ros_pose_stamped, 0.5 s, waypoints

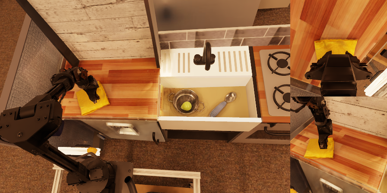R 272 66 38, 1 -1 -100, -87 -49 0, 31. Camera 8 -249 700, 36 18 -92, 8 -98 -16
pose: {position: {x: 0.2724, y: 0.0658, z: 0.0377}, orientation: {x: 0.863, y: -0.505, z: 0.004, w: 0.002}}
gripper: {position: 0.0308}

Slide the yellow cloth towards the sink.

pose: {position: {x: 0.2743, y: 0.0634, z: 0.0188}, orientation: {x: 0.863, y: -0.505, z: 0.005, w: 0.001}}
gripper: {position: 0.0319}
